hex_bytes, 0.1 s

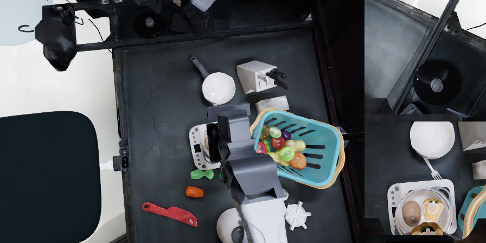R 122 573 -13, 5 94 32, 99 -9 11, 46. L -92 605 459, -22 92 -31, -59 13 80, 50. Camera 704, 0 99 12, 100 0 0

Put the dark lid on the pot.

7FF80480080D7FB80171D800800800800800800522
